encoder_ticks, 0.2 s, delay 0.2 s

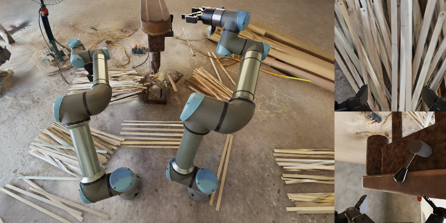R joints 69 -72 65 -140 -22 -31, 756 -99 643, 63 75 -21, -77 64 0, 88. L joints 107 -43 46 -92 -97 108, 729 532 154, 0 -13 -99, 100 0 0, 88. Camera -167 9 1072, 55 -2 -83, 1 -100 3
2828,1232,2785,457,1793,1699,88,3261,1563,2575,1007,942,3274,88

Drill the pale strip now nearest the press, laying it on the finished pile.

done
